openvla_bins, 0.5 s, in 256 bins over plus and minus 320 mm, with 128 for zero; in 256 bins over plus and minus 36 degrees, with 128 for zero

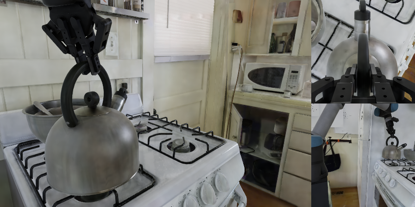R -129 -76 379, 12 83 55, 95 7 -31, 15. Camera 315, 0 -97 -23

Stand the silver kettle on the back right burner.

130 127 133 128 127 128 0
